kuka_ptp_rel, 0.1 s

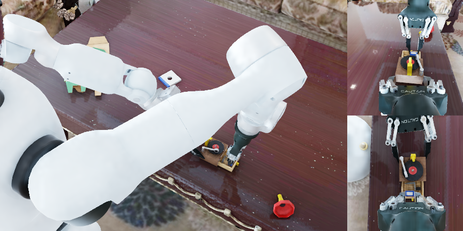R joints 49 61 -134 81 62 -1 -34, 482 -280 29, -1 13 -99, 100 2 0, 23. L joints -4 -73 71 -70 -55 12 20, 487 -192 15, 10 -76 -64, -99 -13 0, 69. Camera -165 -493 1064, 52 34 -78, 54 -84 0

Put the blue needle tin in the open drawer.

R: PTP_REL {A1 -0.26, A2 0.01, A3 0.02, A4 -0.12, A5 -0.02, A6 0.09, A7 0.11}
R: GRIP(18.5)
L: GRIP(26.9)
